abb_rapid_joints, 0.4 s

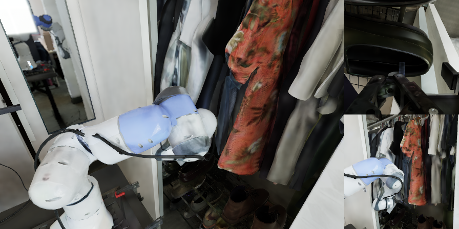R joints -30 65 37 -118 -73 164 -44, 490 229 -133, 2 31 -95, -97 -23 -10, 54. Camera 8 -481 737, 48 69 -54, 82 -57 0
MoveAbsJ [-29.8,64.8,37.3,-117.8,-73.2,163.9,-44.0], vmax, fine, tool0;
g_MoveTo 53.8;

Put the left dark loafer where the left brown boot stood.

MoveAbsJ [-32.2,61.6,39.7,-121.0,-71.2,162.2,-45.6], vmax, fine, tool0;
